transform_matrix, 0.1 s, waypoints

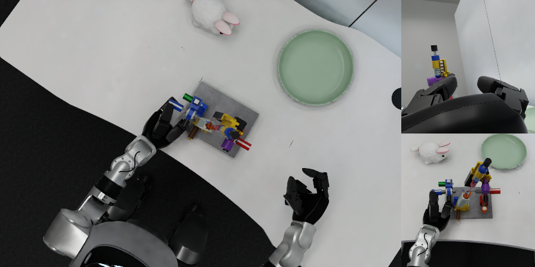R 349 -224 171, 47 78 41, 88 -44 -17, 29, tips -10 56 134, -11 93 132, -47 33 64. L 350 112 137, 72 -13 69, 70 8 -71, 15, tips 4 70 123, 6 93 129, 44 39 55. Camera 242 -26 1392, 6 4 -100, 50 -87 0
right matrix: -0.043 0.883 0.468 0.349 -0.443 -0.437 0.783 -0.224 0.896 -0.173 0.410 0.171; gripper: 0.029; thumb: -0.010 0.056 0.134; index: -0.011 0.093 0.132; middle: -0.047 0.033 0.064
left matrix: -0.035 0.697 0.717 0.350 -0.988 0.084 -0.130 0.112 -0.151 -0.713 0.685 0.137; gripper: 0.015; thumb: 0.004 0.070 0.123; index: 0.006 0.093 0.129; middle: 0.044 0.039 0.055

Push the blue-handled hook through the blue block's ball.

right matrix: -0.046 0.883 0.467 0.349 -0.435 -0.439 0.786 -0.223 0.899 -0.167 0.404 0.170; gripper: 0.035
left matrix: -0.044 0.698 0.714 0.351 -0.987 0.082 -0.141 0.102 -0.157 -0.711 0.685 0.137; gripper: 0.000
